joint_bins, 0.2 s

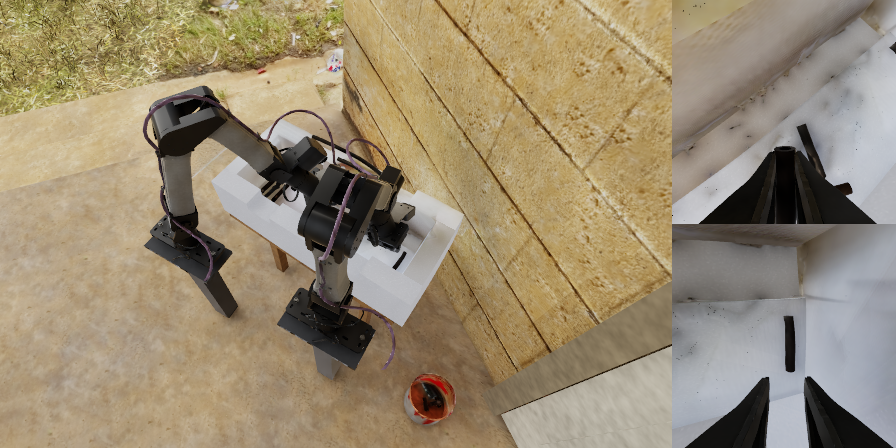R joints 3 91 40 -33 19 7, 252 -254 471, 11 -32 -94, -11 -95 30, 25. L joints -35 104 43 8 11 5, 303 -45 468, 35 -49 -79, -71 -69 11, 12. Camera -252 -374 1401, 45 26 -85, 50 -87 0

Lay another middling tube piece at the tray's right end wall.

140 127 133 121 124 148 73 131 120 126 118 118 119 26
